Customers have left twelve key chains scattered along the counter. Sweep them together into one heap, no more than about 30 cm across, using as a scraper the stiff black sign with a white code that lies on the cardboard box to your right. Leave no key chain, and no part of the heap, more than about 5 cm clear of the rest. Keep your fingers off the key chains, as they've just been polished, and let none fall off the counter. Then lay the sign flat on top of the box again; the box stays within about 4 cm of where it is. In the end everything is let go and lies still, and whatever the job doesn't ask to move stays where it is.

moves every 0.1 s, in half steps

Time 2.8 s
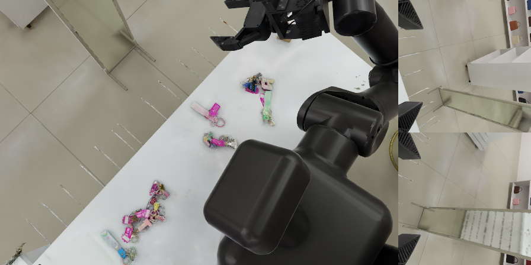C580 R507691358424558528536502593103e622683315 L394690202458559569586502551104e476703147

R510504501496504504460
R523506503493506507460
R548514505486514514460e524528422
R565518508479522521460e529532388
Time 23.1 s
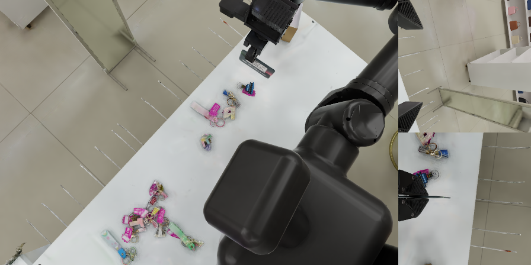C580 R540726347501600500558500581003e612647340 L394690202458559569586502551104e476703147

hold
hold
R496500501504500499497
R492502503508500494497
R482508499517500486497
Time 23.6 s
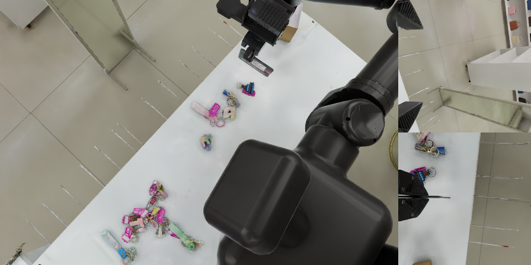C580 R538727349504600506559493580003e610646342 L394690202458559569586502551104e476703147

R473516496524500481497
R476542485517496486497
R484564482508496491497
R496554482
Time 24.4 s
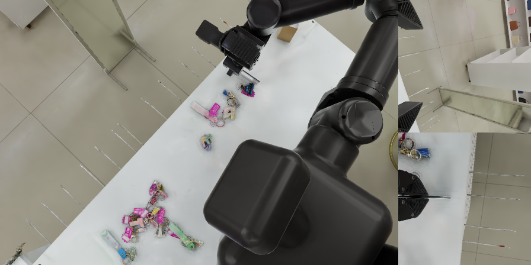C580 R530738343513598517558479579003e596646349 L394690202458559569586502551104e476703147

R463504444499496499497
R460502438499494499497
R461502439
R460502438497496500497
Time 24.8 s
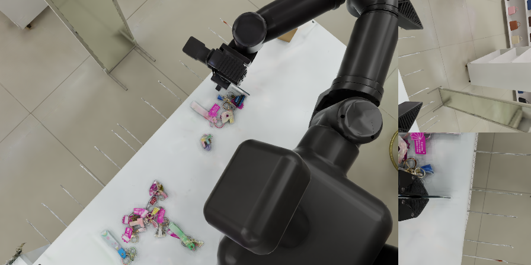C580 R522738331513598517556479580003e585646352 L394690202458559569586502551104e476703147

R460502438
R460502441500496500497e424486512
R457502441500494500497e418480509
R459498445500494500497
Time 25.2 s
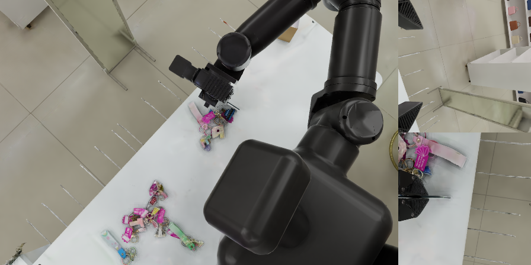C580 R513738320512598517554479581003e570644354 L394690202458559569586502551104e476703147

R459498442
R457500441500496500497
R459502439e408478488
R461502439500492500497e409472484
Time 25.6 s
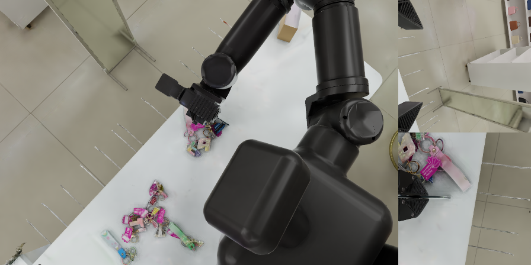C580 R505738307512598517552479583003e553643353 L394690202458559569586502551104e476703147

R463498446503488500497
R467500439500486500497
R470500434499484501497
R474500432500482500497e422482465
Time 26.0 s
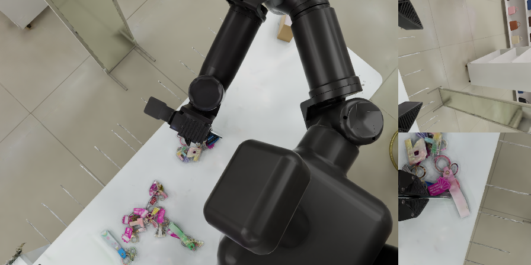C580 R498738294510598518543479588003e538641348 L394690202458559569586502551104e476703147

R474500432499480499497e421476458
R474498438501482501497
R476500436501484501497
R480502429500486500497
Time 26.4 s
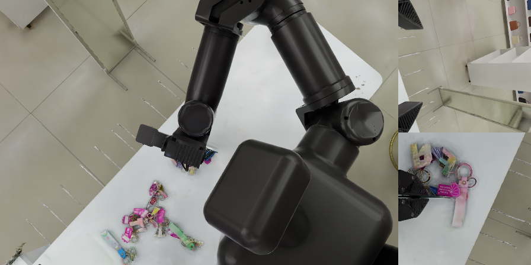C580 R493738281507598520532478592003e523639339 L394690202458559569586502551104e476703147

R480502429499490499497
R484500428e446508452
R483500429e450514451
R484500428499496501497
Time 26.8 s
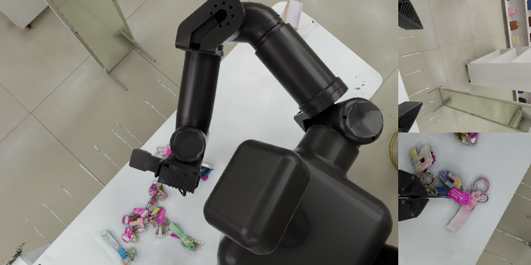C580 R490738269507598521529478593003e513641330 L394690202458559569586502551104e476703147

R485500427
R485500427497500500497
R484500428496504501497
R485500432493518504497e483548469
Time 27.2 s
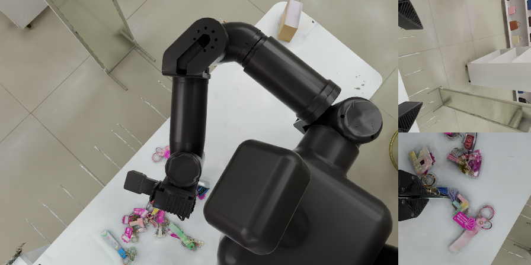C580 R487738253506598519532480593003e505646320 L394690202458559569586502551104e476703147

R486498435487528507497e493558482
R491500443482534504497
R493500456482536504497
R496500465484534507497
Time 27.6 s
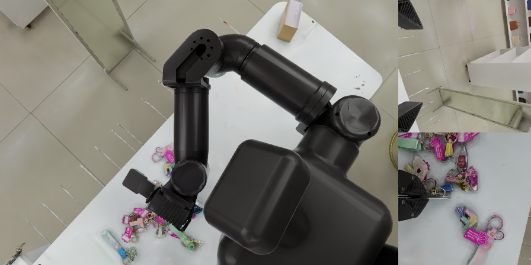C580 R484738243504600507555492583003e504655318 L394690202458559569586502551104e476703147

R497500469486528509497
R504476493496514499497e504514501
R510452516506504491497e501488507
R512442542504500496497
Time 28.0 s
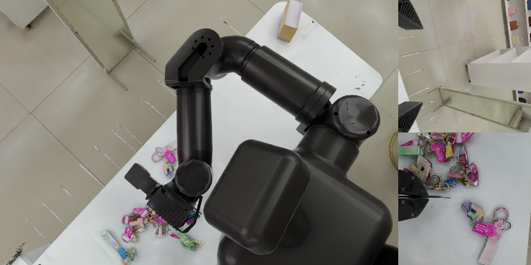C580 R486732244506600506562492578003e507656320 L394690202458559569586502551104e476703147

R519442564
R529466590497498503497
R536488603494496506497
R543500610494496506497
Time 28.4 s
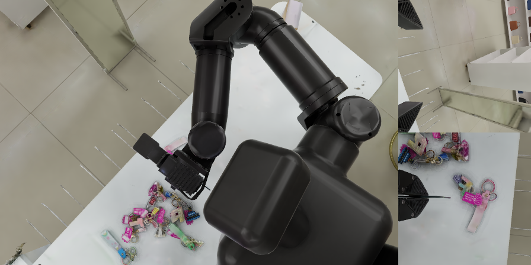C580 R492726262504600504560495580003e521650337 L394690202458559569586502551104e476703147

R544500609494498506497e631462593
R537500596496498504497e621462569
R532498585497498503497
R520500556
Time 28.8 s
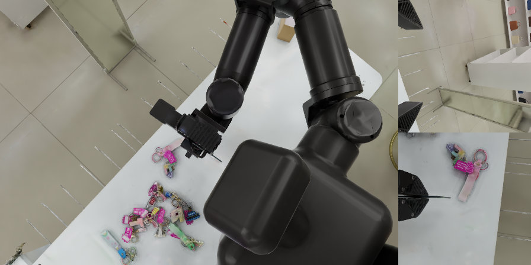C580 R499726280501600500558499581003e544645350 L394690202458559569586502551104e476703147

R513500535
R506500514
R501500504
hold
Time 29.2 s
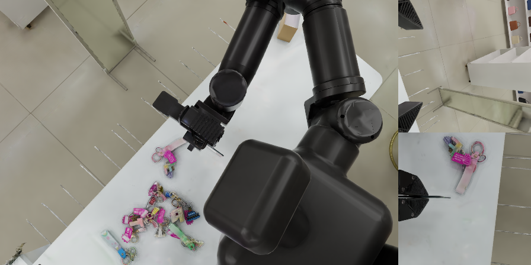C580 R500726283501600500559499581003e548644352 L394690202458559569586502551104e476703147

hold
R494500500500494500497
R486500500501488501497
R469502500506476500497
R456502502507464499497
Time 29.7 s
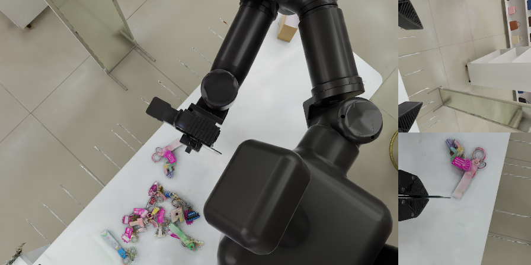C580 R496727283501600503546497589003e544643350 L394690202458559569586502551104e476703147

R448502505508460500497e442464476
R443500503508460500497e440458472
R446500506511460500497
R445502505510460501497
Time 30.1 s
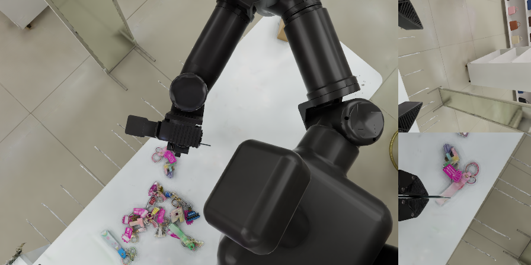C580 R486727284500600509517491598003e532637344 L394690202458559569586502551104e476703147

R446502503508458500497
R446502503508458500497e443466458
R445500502508458500497e445466454
R445498507511458500497
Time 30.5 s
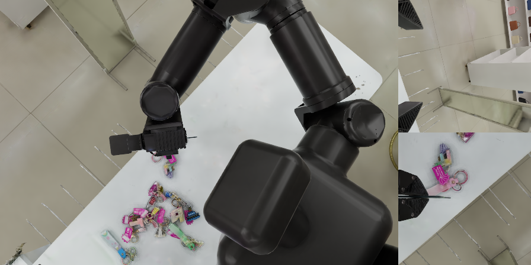C580 R475727284496599514485485598003e521632336 L394690202458559569586502551104e476703147

R445502502511460500497
R446504497508460500497
R459526493506466500497
R470550490506474500497
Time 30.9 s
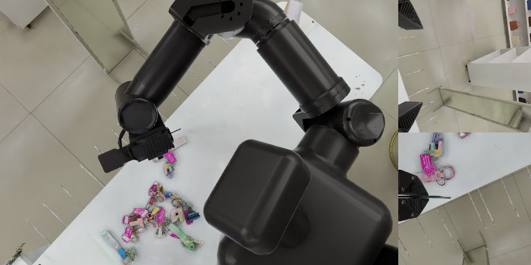C580 R465731285491598520459478589003e513634329 L394690202458559569586502551104e476703147

R493554487501486499497e482556487
R506544486e494552500
R521526479
R528508472
